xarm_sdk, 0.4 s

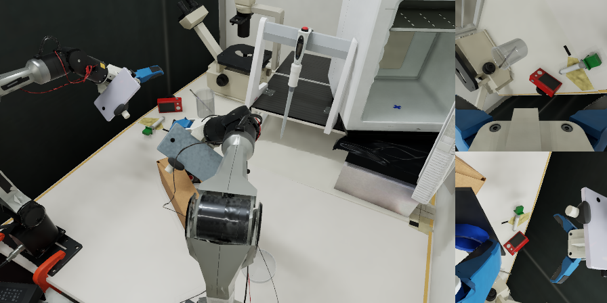R 337 26 220, 24 74 -63, -25 67 70, 40. L 478 264 199, 67 -17 -72, -56 53 -64, 121. Camera -208 -416 820, 63 35 -69, 48 -88 -1
right.set_servo_cartesian([337.2, 25.6, 220.3, 132.2, 20.2, 179.7])
right.set_gripper_position(240)
left.set_servo_cartesian([478.2, 263.5, 198.6, -138.6, 15.0, -120.7])
left.set_gripper_position(719)

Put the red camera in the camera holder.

right.set_servo_cartesian([334.1, 11.8, 210.8, 142.4, 29.6, 190.3])
right.set_gripper_position(170)
left.set_servo_cartesian([529.1, 303.1, 178.3, -147.8, 25.3, -123.0])
left.set_gripper_position(723)
